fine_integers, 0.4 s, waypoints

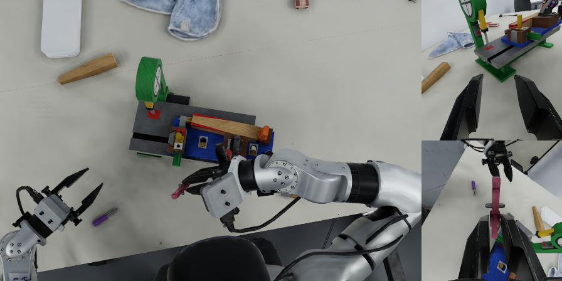R 201 17 198, 13 85 -50, 87 14 47, 10. L 264 201 109, 56 -82 -14, -82 -52 -23, 34. Camera 81 8 926, 25 -5 -97, -21 -98 0
20094,1748,19760,-13148,-20318,-12703,1003,26446,20117,10918,17026,-11726,16842,3396

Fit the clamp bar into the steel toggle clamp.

19086,6805,11427,-10899,-18978,-15397,0,20017,16331,11460,13905,-15535,16756,3476
